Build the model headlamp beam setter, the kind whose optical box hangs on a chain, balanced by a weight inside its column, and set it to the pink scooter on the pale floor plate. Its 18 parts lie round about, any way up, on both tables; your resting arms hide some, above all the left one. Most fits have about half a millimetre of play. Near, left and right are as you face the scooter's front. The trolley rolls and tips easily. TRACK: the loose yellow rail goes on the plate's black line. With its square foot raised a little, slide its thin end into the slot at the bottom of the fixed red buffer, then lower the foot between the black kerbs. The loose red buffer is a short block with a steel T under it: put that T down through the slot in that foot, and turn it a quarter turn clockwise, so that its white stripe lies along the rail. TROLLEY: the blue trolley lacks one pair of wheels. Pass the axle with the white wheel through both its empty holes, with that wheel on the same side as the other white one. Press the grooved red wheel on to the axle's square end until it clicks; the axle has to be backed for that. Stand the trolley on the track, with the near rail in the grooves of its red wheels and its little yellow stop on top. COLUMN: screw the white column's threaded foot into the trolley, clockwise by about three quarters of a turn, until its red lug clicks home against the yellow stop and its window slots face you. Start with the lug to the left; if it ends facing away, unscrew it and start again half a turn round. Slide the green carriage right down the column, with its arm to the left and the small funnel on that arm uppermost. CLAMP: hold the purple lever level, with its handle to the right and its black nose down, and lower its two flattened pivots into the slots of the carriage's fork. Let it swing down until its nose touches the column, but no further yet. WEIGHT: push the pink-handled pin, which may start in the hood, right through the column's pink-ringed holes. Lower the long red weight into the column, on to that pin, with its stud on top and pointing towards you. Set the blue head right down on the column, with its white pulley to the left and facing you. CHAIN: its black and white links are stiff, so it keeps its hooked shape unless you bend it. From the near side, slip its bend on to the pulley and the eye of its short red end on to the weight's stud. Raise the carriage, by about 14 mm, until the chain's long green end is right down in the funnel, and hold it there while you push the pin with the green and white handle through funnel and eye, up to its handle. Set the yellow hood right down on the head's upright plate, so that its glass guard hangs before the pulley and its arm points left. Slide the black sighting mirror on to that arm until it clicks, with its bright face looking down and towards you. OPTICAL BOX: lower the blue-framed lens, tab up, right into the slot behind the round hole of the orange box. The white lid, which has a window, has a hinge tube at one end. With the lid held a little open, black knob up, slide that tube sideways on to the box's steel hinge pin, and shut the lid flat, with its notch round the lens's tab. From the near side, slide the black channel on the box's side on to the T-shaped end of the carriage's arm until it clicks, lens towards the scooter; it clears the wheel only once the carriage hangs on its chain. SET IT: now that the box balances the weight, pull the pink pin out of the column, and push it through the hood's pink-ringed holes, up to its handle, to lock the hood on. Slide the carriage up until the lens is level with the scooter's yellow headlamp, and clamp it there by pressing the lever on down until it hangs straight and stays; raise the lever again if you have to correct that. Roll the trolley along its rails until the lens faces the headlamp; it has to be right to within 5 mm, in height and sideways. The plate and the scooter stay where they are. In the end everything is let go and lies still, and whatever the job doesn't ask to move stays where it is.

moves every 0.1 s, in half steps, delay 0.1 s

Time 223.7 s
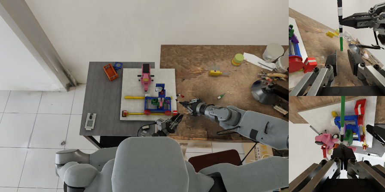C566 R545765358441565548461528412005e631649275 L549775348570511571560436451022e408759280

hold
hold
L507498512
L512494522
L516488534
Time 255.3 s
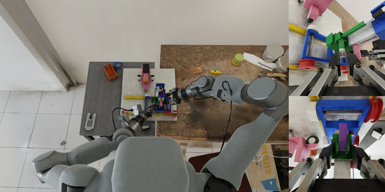C566 R523782369429571502497500400038e603656319 L513778362552548571570428498012e391748274

L495500508
L495500508
L495500508
L495500508
L495500508
L495500508
R499500497500500500514 L498500503502498501514
R499500497500500500509 L498502499502498501509
R498500499500500500507 L498502499502498501507
R504502505 L499506497
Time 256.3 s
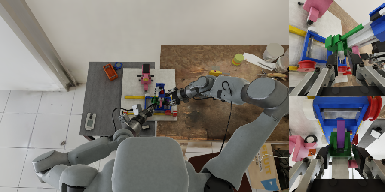C566 R522782368429570501498499400045e603656319 L513777363551547572570429497019e391748274

R506502506
R507504504
R511500505 L492500497
R514496504 L488496497
R526484505 L481488485
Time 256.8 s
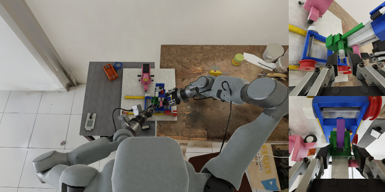C566 R522782368429570501498499400046e603655318 L513777362551548572570429497020e391748274

R536474504 L477480473
R547470509502502497500 L481484471
R555472511503504495500 L487488480
R573486528510508485500 L492496490
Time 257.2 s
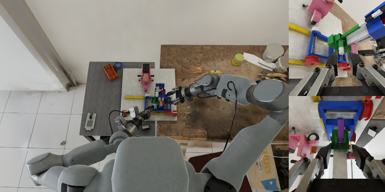C566 R528777369429571501498500400046e606652314 L509774358551548572570429497020e387745271

R588498540513512475500 L495498497
R601510553519516470500
R610518558523518465500
R614524559522518462500
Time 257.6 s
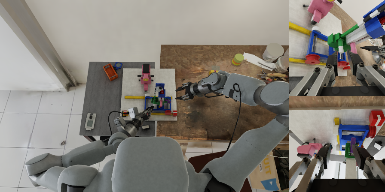C566 R545777377443581515491512401046e607646310 L509773357551547572570429497020e386744271

R611522560522518462500
R614522559522518462500
R614522559522518462500
R616522560524518463500
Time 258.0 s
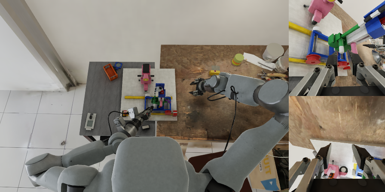C566 R566782390469589535485531406046e603643310 L509774357551548572570429497020e386744271

R615526557522518462500
R617528554522518462500
R615526557522516462500
R618528557522518462500
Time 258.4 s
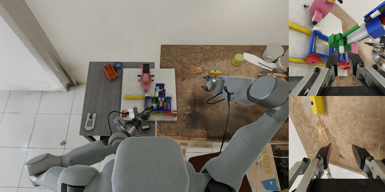C566 R588786402497585552485551415046e599645315 L508774357551548572570429498020e386744270

R617526558522518462500
R604524552519516467500
R592518549518514469500
R567510536512510477500
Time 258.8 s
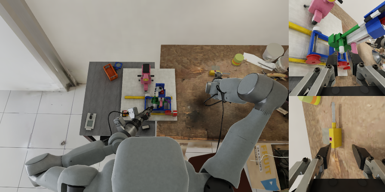C566 R611791414527573563491567427046e595656324 L508774357551548572570429497020e386744270

R541508521509506487500
R523500512504502493500
R511500505
R508496503
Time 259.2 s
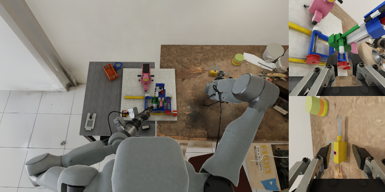C566 R615793417531569565493570429046e594661327 L508774357551548572570429497020e386744270

R509496501
R509496501
R509496501
R509496501
R506496502
R506496502
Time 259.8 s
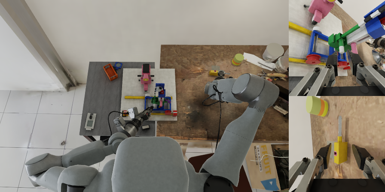C566 R616793417532569565493570429046e594661327 L508774357551548572570429497020e386744270

R504498500
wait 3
R512506508503502499484
R522512514503500499484
R528522516502500501488
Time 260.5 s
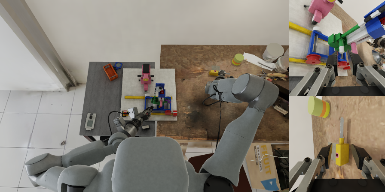C566 R617793418532568566494571430038e594662327 L508774357551548572570429497020e386744270

R528522516
R527520513
R518514509
R512514508
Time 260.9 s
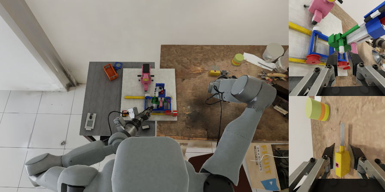C566 R623796422532568566493571430030e595667328 L508774357551548572570429497020e386744270

R506514509
R505514508
R501510510
R497510508
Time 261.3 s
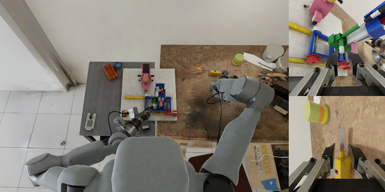C566 R625798423533568566493571430030e595669329 L508774357551548572570429497020e386744270

R496510507
R496510507
R497510508
R496508507
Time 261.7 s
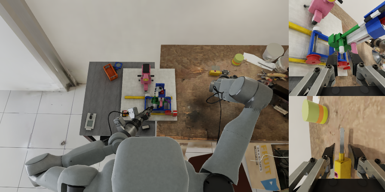C566 R625799424533568566493571430030e594671329 L508774357551548572570429497020e386744270

R495506504
R494504501
R493502500
R493502500
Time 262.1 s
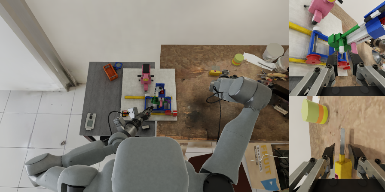C566 R625800425533568566493571430030e594672329 L508774357551548572570429498020e386744270

R493502500
R493502500
R493502500
R494502501
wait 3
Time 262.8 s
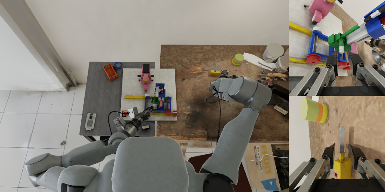C566 R625800425532568566493571430030e594672329 L508774357551548572570429498020e386744270

R501502503500500500470
R501506503500500500470
R502504501500500500480
R500502500500500500493
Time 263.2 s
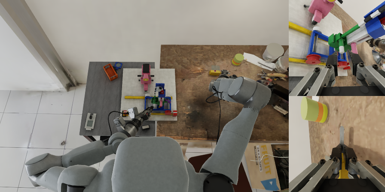C566 R625800425532568566493571430008e594672330 L508774357551548572570429498020e386744271

R500502500500500500493
R500502500500500500493
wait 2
R501496498 L500488504503506502500
R499490497 L498476506506512502500
R494472494500502504493 L494444517516526505500
R492456490502506508493 L489422524524538511500
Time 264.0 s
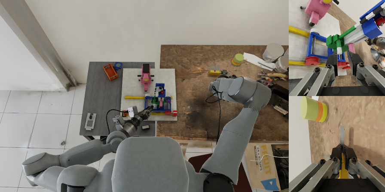C566 R624800425531569566493571430008e595670329 L509771358555546569571430490020e383740271

R476436475503514521493 L481402538531546515500
R457432456503520535493 L479400541532550516500
R435424446505524548493 L469406552529550521500
R423424439505528555493 L467416555524550525500
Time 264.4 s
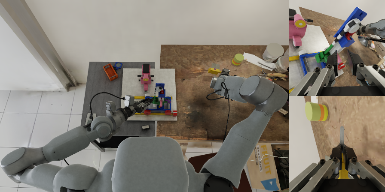C566 R616787417524574563467567434008e602658320 L507751362576542551565445448020e373722275

R427432446503524547493 L471426557518540524500e500464545
R437444457503518540493 L473442554513530520500
R450454463502514534493 L480456546507526519500
R455458466501514532493 L478464545504524519500
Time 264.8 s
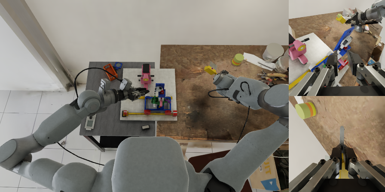C566 R605777408512578562442556441008e612649307 L503741369580549535557458429020e373714282

R461462475502512527493 L482472543504518517500e497398560
R468470479502508523493 L478486538502512515500
R472474480501508520493 L482494529499510513500
R472474480501508520493 L484496528499510513500e510416537
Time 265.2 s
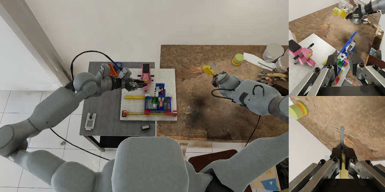C566 R597771402501579561427543447008e619647297 L500737375578558524550465421020e374698294

R466468478499510523493 L484498528499508513500e513416535
R464466475500512526493 L483502530496506514500
R443448463500516540493 L485504526495506511500
R425438447499522554493 L488504523497504508500
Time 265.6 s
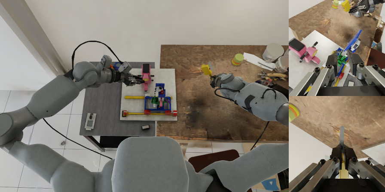C566 R589764396490579561415525454008e625648286 L498737379575564518548467418020e376685299

R415428443498524558493 L490504515
R414430442497524557493 L496502507e507464504
R414430445497524557493 Le505460503
R411432446497524557493 L496502502
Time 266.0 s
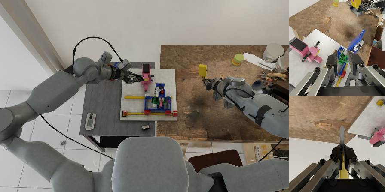C566 R574752387473573562405491469008e634655271 L497737381574565517548468418020e377680301

R409436446493526555493
R405438448492526554493e531594441
R404438453492528554493e524590459 Le508462503
R402438456490530553493 Le509454504
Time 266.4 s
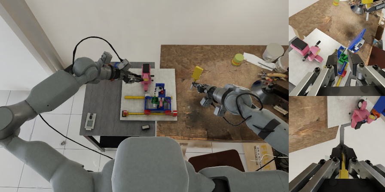C566 R557741376459563566412453490008e640668259 L497737381574565517548467418020e378677301

R403442459488532549493 L493502503
R402448461484532547493e493470522 L496502502
R401462462480534542493
R402468468480536539493 Le511466502
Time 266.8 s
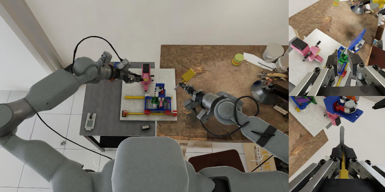C566 R539729370455554571437425518008e640669260 L497737381573566517548468418020e379671301

R403476473478536534493 Le512458503
R408482481476536530493 L494502501
R425488490483526520493
R447492497490518512493
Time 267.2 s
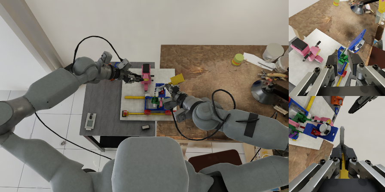C566 R520724366463557574467418547008e629650279 L497737381573566517548468418020e381666302

R460498503488516511493 Le511470502
R462498507488516511493e424408534 Le513464501
R466496516489520510493e408400532 L496502502
R467500519487524509493 L497502501
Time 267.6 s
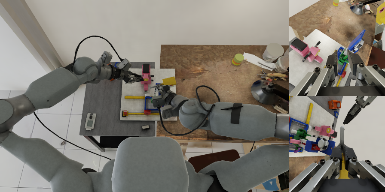C566 R513725366467561572480421557008e618640289 L497737381573566517548468418020e382663302

R462502523486524510493
R457506522486522510493e422458540 Le511476502
R467512519489518510493e430466531 Le513470501
R473514516493514507493
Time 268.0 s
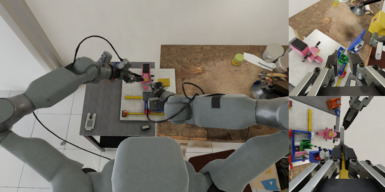C566 R506727369475567570496427568008e602629297 L497737381574565517548468419020e383660302

R486514510495508504493
R494510506e463472495
R500502504e471470486 Le508486503
R506496506 Le508486503
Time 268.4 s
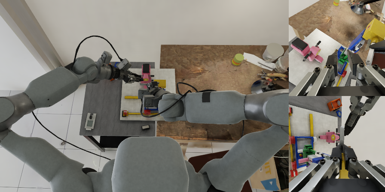C566 R503730370476568569501429571008e595626300 L497737381573566517548468419020e384658302

R502496504
hold
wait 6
R499504502
R498506503501500498493
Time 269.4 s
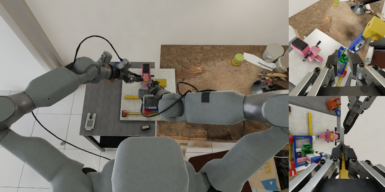C566 R503730371477568570501429570008e592623298 L497737381573566517548468419020e384657302

R497512501e456470491
R497514501e445462486
R504508505
R504506505
